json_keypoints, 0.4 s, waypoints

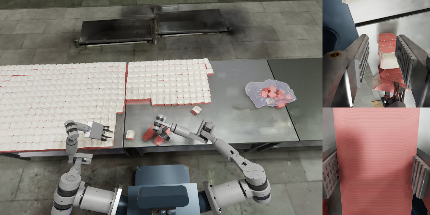R 380 -25 22, 14 -15 -98, -69 -73 1, 54. L 358 343 170, 8 -36 -93, 98 -16 15, 29. Camera 27 0 1256, 43 -1 -90, -4 -100 -1
{"right": {"points": [363.1, -7.1, 139.8, 405.7, 2.2, 22.0, 354.6, -51.7, 22.7]}, "left": {"points": [347.8, 386.4, 281.5, 381.8, 339.4, 173.6, 334.1, 347.1, 166.3]}}

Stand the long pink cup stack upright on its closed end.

{"right": {"points": [362.3, -7.2, 149.2, 405.4, 1.1, 31.9, 355.8, -51.4, 32.2]}, "left": {"points": [348.0, 386.9, 281.9, 382.1, 339.3, 174.2, 333.2, 347.3, 166.8]}}
